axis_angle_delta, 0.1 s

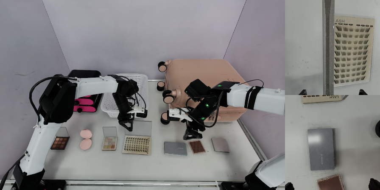R 217 -183 141, 4 34 -94, 99 -10 1, 87. L 280 63 76, -29 -28 -91, -96 5 29, 55. Camera -166 0 682, 75 1 -67, 1 -100 0

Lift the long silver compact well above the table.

right position: 0.0 0.0 0.0; gripper: 8.7
left position: 0.9 -0.5 5.4; rotation: -0.69 -0.72 0.12 3.8; gripper: 6.0
